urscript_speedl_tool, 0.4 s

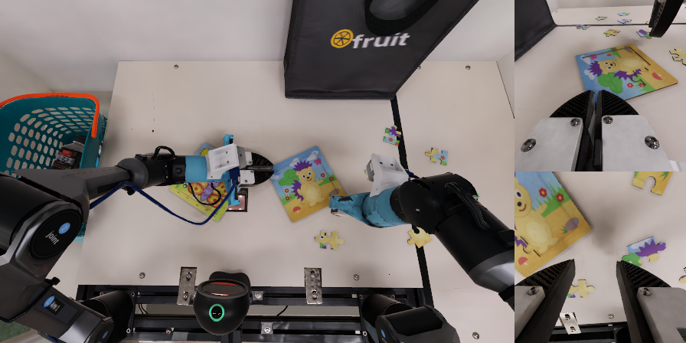R 213 541 59, -3 100 4, 99 4 -16, 52. L 21 565 168, 91 39 11, 11 2 -99, 4. Camera 585, -1 96 28, 100 1 0

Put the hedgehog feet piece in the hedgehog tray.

speedl(in_tool([0.018, 0.254, 0.003, -0.07, 0.06, 1.30]), a=5) # right
rq_move(114) # right
speedl(in_tool([0.000, -0.001, 0.001, 0.00, 0.00, 0.00]), a=5) # left
rq_move(246) # left
